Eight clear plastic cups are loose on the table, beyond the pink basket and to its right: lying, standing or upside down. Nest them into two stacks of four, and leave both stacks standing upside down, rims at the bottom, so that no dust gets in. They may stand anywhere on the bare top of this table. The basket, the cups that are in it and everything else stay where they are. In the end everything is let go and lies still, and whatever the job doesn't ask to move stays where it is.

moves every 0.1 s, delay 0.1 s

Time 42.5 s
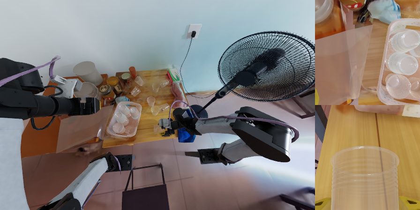C562 R505654284418556491490502600053 L422594295498589546600499506093

R516471506523497463500
R516489501523492454500
R523507499522489448500
R529515499523487445500
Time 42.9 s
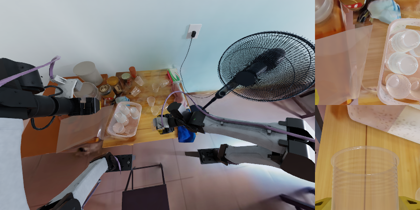C562 R501639285433574502481481596053 L422594295498589546600499506093

R532515501524484445500
R532507503525481447500
R530497506526478450500
R527492509527476451500
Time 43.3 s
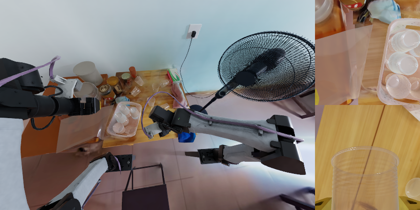C562 R500639283470595513453474584053 L422594295498589546600499506093

R526490509527475452500
R522490510527474453500
R518489511527473454500
R518496512525474457500
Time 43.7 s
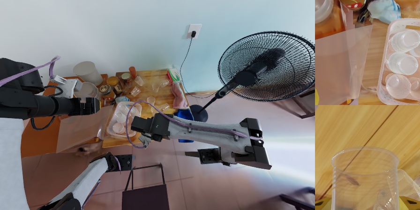C562 R498637282500595532424479561053 L422594295498589546600499506093

R518502512523475459500
R521512512519480465500
R519518511516484471500
R513517510511490482500
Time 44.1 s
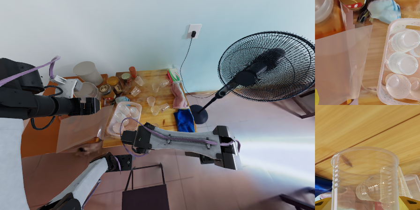C562 R498641282518584550408497539053 L422594295498589546600499506093

R509517509508494490500
R503513508506497496500
R499510507505499500500
R501506507504499499500
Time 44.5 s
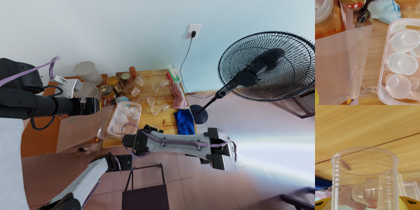C562 R498645283520582554406500534053 L422594295498589546600499506093

R505505506504499497500
R509504506504499495500
R510503505504499494500
R511502505504500493500
